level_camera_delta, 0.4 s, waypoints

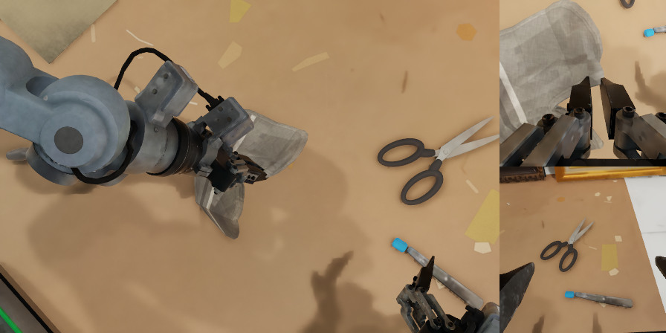R 246 720 85, 36 57 74, 89 3 -46, 101. L 15 838 238, 61 79 5, 53 -36 -77, 9. Camera 960, 0 96 28, 100 0 0

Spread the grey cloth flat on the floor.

L541539530507497507491
